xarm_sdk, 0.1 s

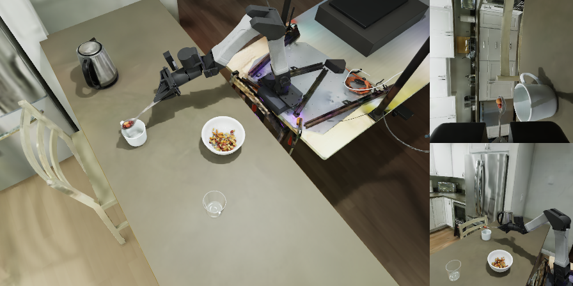R 505 -161 159, 93 -25 -26, -28 -2 -96, 1. Camera 772 551 1094, -30 -40 -86, -80 60 0
arm.set_servo_cartesian([505.2, -161.2, 159.4, -105.3, -5.2, -103.5])
arm.set_gripper_position(6)

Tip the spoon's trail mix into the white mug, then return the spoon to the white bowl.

arm.set_servo_cartesian([501.5, -156.0, 156.0, -107.5, -17.4, -102.6])
arm.set_gripper_position(0)
